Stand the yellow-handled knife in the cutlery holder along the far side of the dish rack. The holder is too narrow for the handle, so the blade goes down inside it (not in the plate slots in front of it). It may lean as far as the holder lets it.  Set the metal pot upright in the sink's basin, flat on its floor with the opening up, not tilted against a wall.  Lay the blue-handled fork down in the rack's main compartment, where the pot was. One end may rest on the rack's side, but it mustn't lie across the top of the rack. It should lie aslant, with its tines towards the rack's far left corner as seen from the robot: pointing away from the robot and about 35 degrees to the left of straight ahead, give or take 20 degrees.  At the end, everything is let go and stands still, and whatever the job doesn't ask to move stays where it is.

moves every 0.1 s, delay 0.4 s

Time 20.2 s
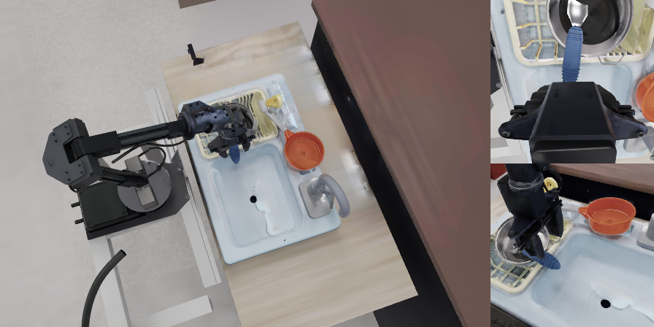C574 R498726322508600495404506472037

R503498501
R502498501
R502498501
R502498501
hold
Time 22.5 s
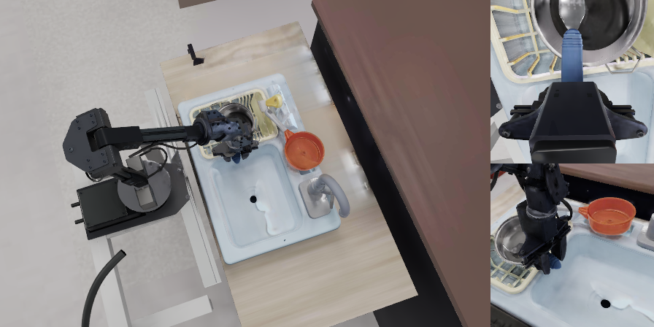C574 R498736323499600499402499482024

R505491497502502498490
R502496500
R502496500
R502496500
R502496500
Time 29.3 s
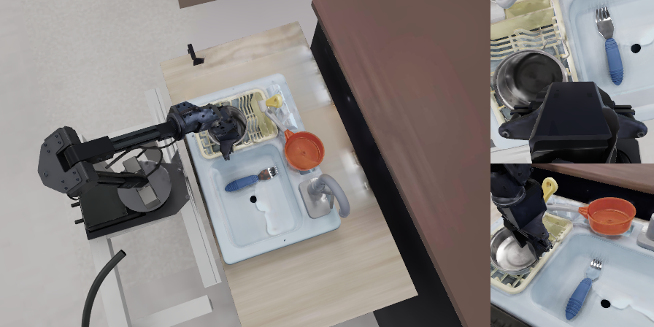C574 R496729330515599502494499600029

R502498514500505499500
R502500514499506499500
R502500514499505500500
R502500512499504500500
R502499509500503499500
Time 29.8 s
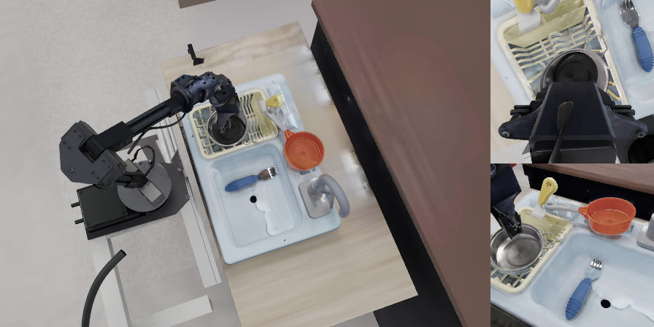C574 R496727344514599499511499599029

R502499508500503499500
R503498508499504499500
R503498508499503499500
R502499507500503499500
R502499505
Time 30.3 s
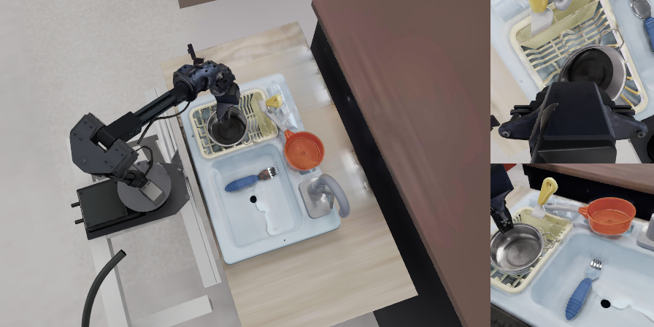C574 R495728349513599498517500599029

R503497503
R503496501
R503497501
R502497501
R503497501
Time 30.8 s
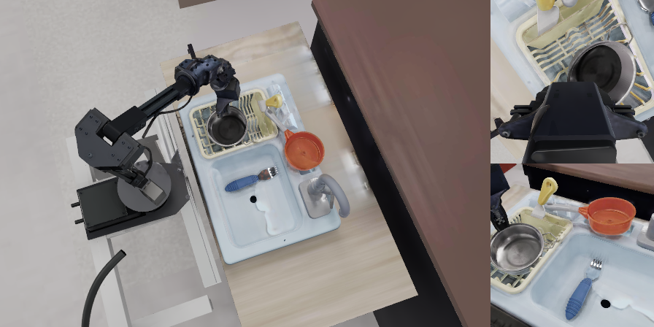C574 R496729352513599497521500598029

R502498500
hold
hold
hold
R503513497499501500500
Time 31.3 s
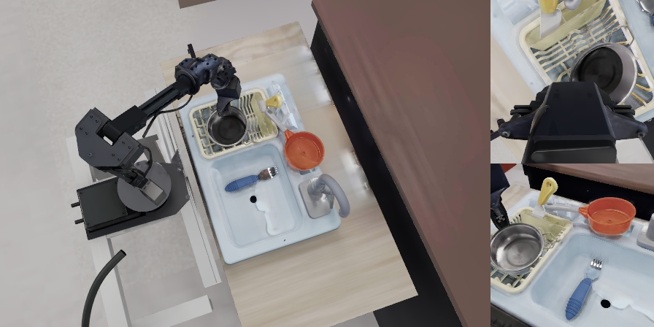C574 R496729352514599497521500598029

R506526493499502501500
R505527493
R502523493
R501513495499501501471
R500506495499501500471
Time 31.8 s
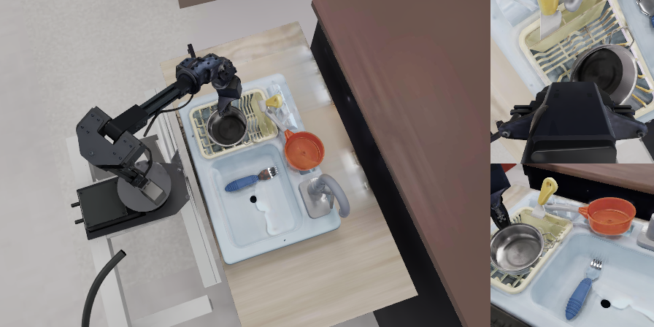C574 R497730353514599497521500598029

R501503496500501500485
R501503496499501500494
R501503496500500500494
R501503496500500500494
R497499501499492498494
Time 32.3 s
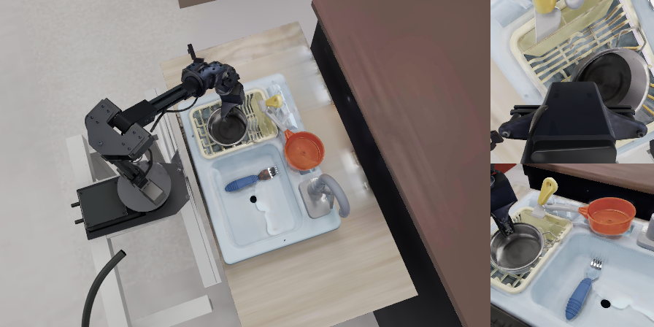C574 R498736352513599496522501598006

R494496506498484497494
R493496507497481496494
R493497506496480496494
R492497507495477497494
R491496507495475497493
R490487507495478499493
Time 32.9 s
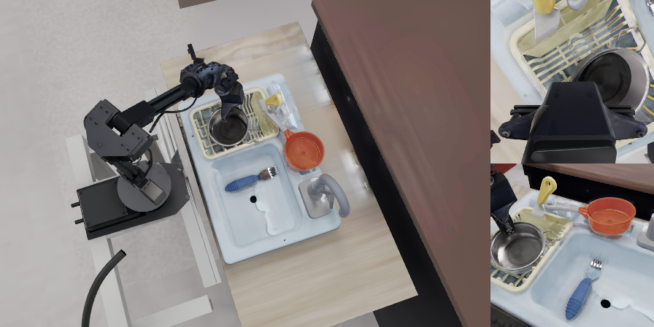C574 R498736352516599496518501598006

R492477507498489502494
R497478502494496507494
R501483502491500511494
R500486502489500512494
R499486502489500512494
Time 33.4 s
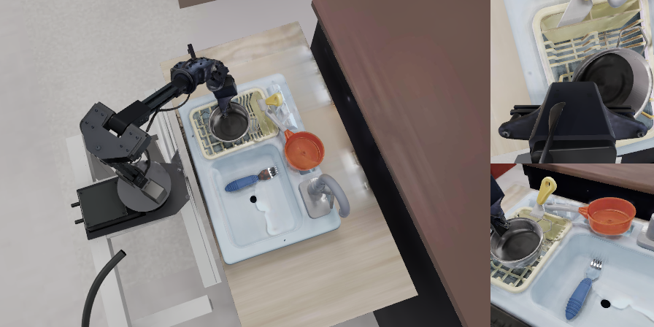C574 R495735353521598492486511598007

R499490502495500507494
R500495503
R500497502
R500497502
R499497502
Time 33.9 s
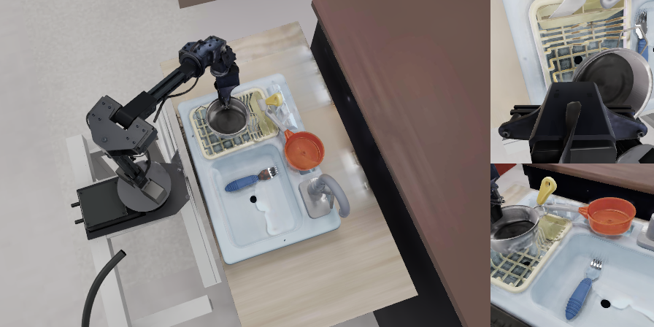C574 R493727353505597476481525595007

R499497502
R500497502
hold
hold
hold
hold
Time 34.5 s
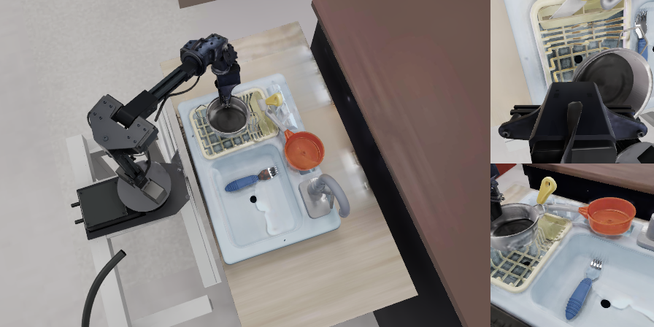C574 R494726353504597476480524595007

R503500485500493500494
R506501470500486499494
R506501473500489498494
R506501472500488498494
R506501467500484499494
R505501474500491498494
R505501474500490498494
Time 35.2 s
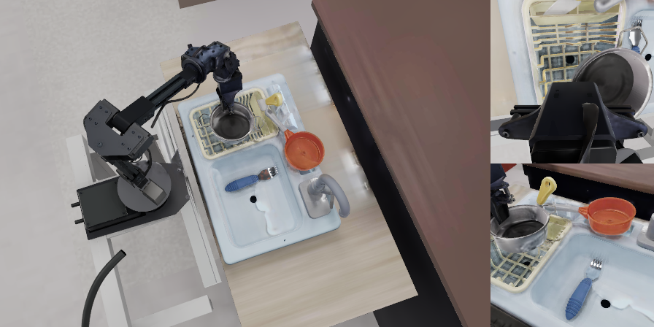C574 R495726348505597476469524592007

R506502468499483499494
R505501474499491499494
R504502475501491499494
R505502469501484499494
R505502462501485499494
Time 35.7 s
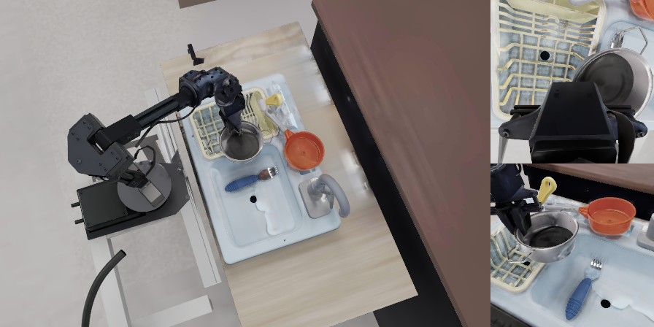C574 R497726335510597479446523581006

R506502463501484499494
R504502476500492499494
R504502476500492498494
R505502470501485499494
R503502476500493499494
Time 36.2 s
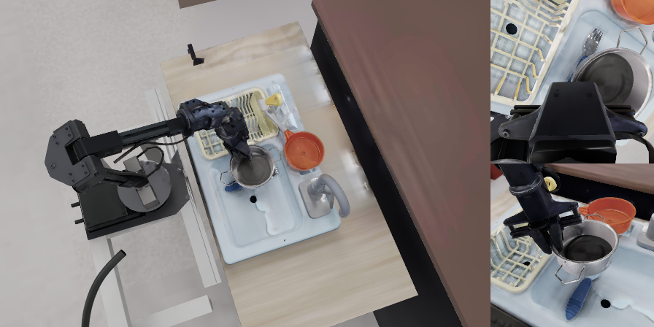C574 R501726317516597484423522559006

R504505477500493499494
R505509471500485501494
R503519470500490501494
R502528478500494500494
R498534489500497501494
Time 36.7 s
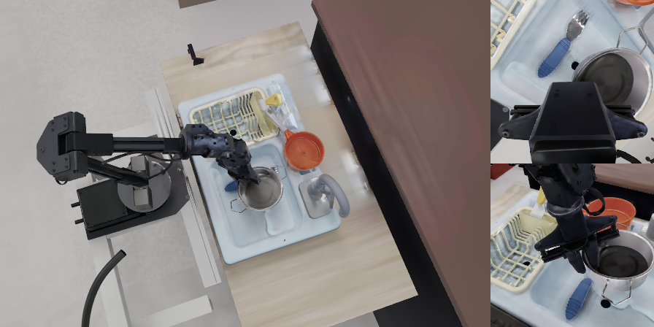C574 R503727306519597487414522545006

R497531496
R496526500
R497521500
R497517500
R497514501
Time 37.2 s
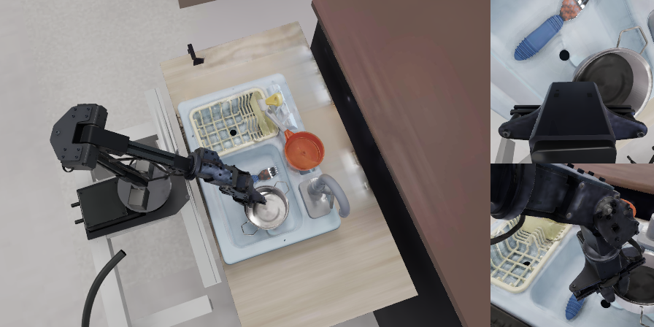C574 R505737296522597491408524531006

R497512502500499501494
R498511502
R498510502
R497510503
R497510503500498500494
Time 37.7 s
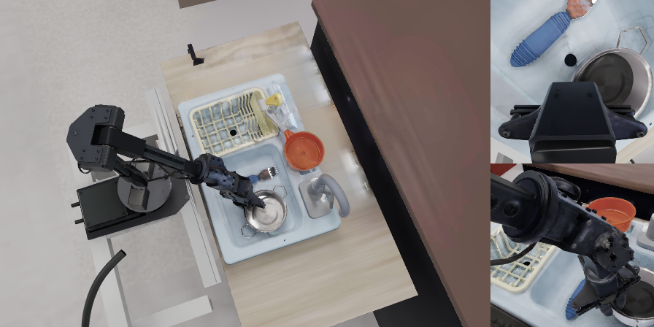C574 R505745296521597491408523531006

R498508502
R496507503501499501519
R495506502501499502519
R494505502500499502514
R496503501
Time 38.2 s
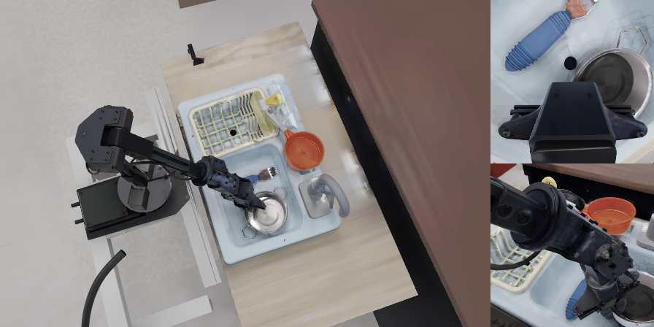C574 R506748296523597491408525530006

R496503501
R497502502
R498501501
hold
hold
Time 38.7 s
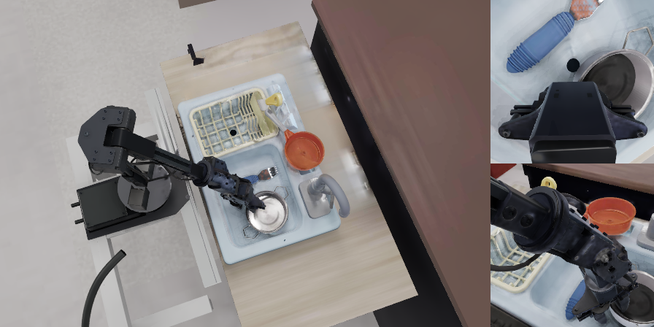C574 R505749296522597492407523529024

hold
hold
R499483501500501499500
R498465501499501498500
R499470505502507498512
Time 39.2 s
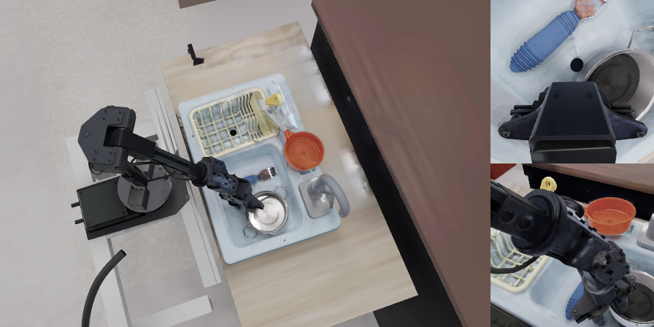C574 R505749296521597492407523529024

R500484508505514498512
R499492509506516500507
R499494509506516501500
R500494509507516501500
R499494510507517500500
R496496510506517501500
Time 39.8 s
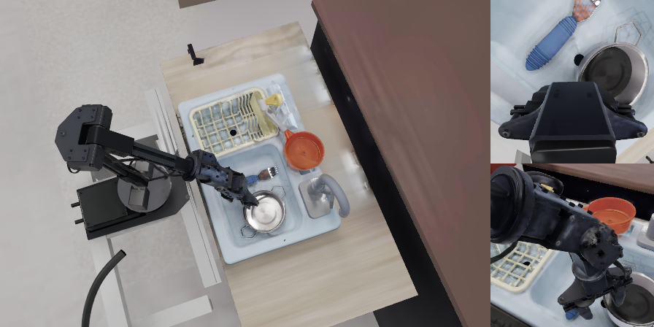C574 R501742298519598493412520543035

R494500510506516503500
R495501506504509502500
R498500506504509501500
R498499508505515501500
R498499506503509501500
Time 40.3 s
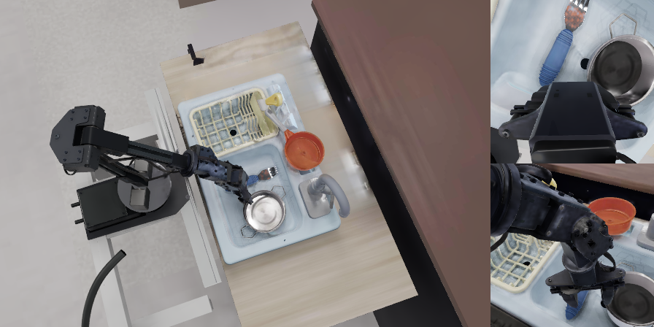C574 R500741304516599498432512572036

R498500505503508501500
R497501507505513501500
R497501507505510501500
R497501506504510501500
R497501506504513501500
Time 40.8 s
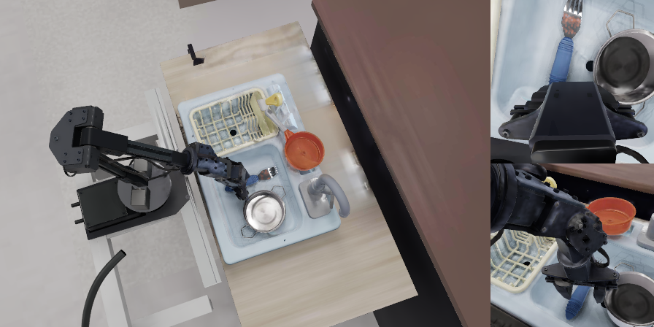C574 R500740306516599501444508582036

R497502506504510501500
R498501504503505500500
R499499502
hold
hold
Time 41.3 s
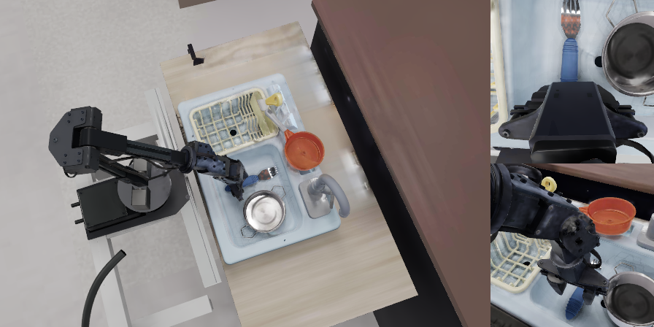C574 R499741309514599505463500593036

hold
hold
R500515500500500501500
R500530500500500502500
R497527500499499504500
R496519500499498503500
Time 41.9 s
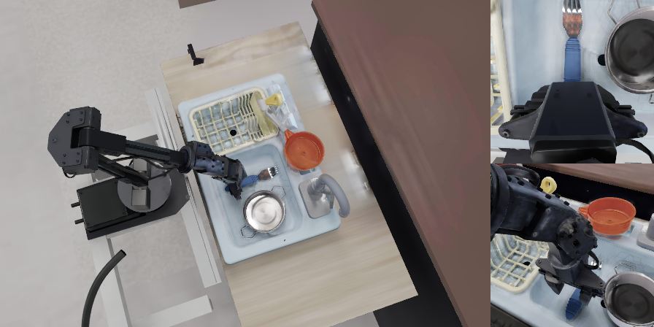C574 R498741310514599506464499593036

R500516500
R498511500500499501464
R498505500500500502464
R499502500500499501475
R499502500500499501475
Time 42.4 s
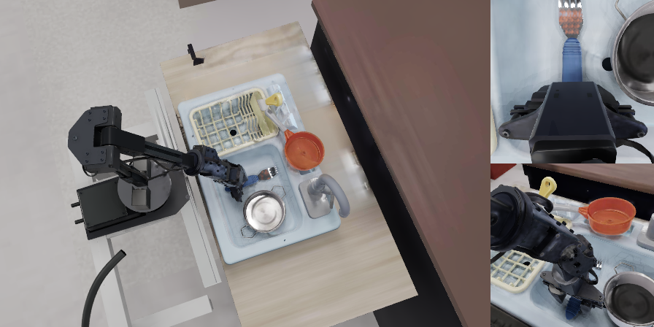C574 R499750310515599506466499594036

R498502500500499501475
R501478498500500500490
R505454496499502499490
R507444495499501496490
R510443497499500494490
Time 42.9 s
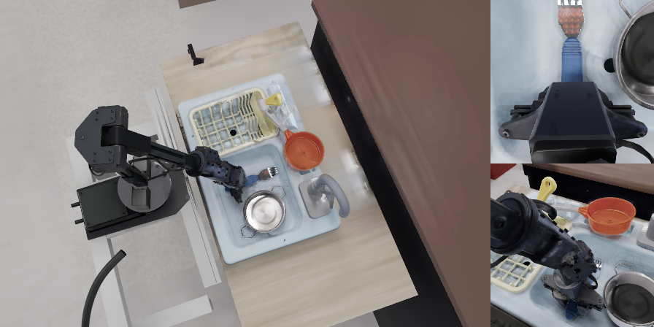C574 R499752310515599506465499594025

R505466497499501497490
R506485497499501496490
R503495496
R503496496
R503496497
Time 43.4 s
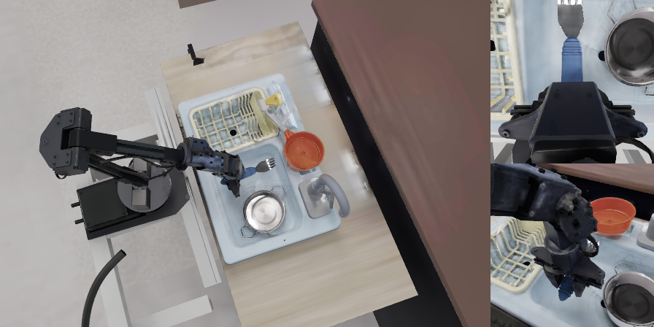C574 R498734310512599507464498593025

R502496497
R502497497
R502498498
hold
hold
hold
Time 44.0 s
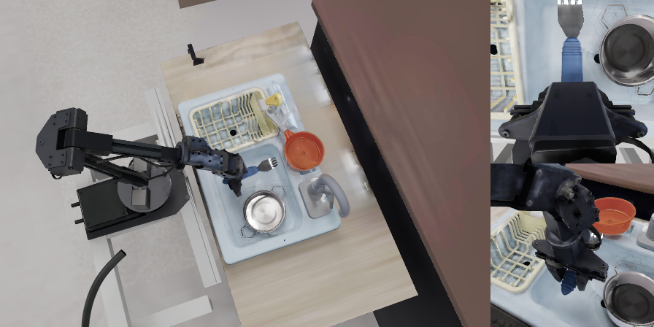C574 R499733310514599506465499594025

R494498512499492502490
R488497525497484504490
R487496531497481503490
R487497530498480503490
R487498528497481505490
R486499528496482506490
R486500528497481505490
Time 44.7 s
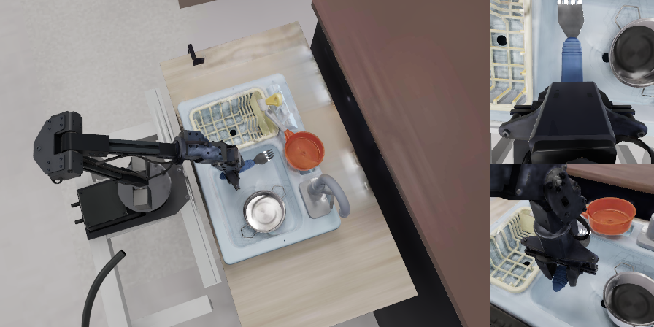C574 R496732314510599504455501589025

R486500527497481504490
R487509522497485504490
R488518518497487504490
R491524511498492503490
R494524506500496502490
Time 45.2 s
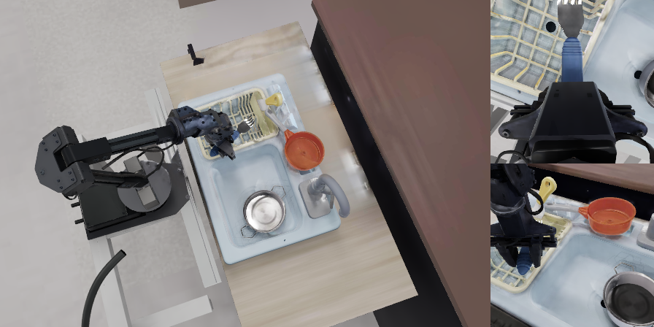C574 R489730328502600501427501568025

R494522502500497503490
R494519502500497503490
R494514502
R494512501
R494511501
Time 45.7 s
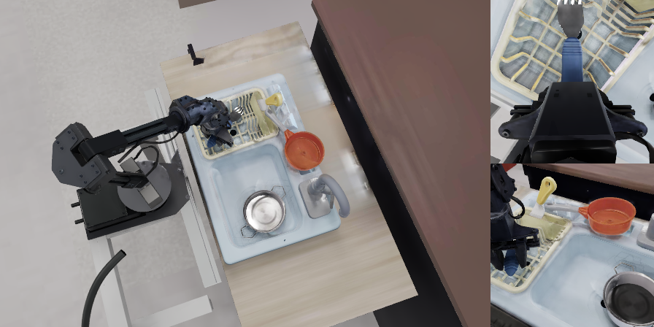C574 R487736334500600499420500560025

R495511501
R495511501
R494511500
R494511500
R495508501500499501514
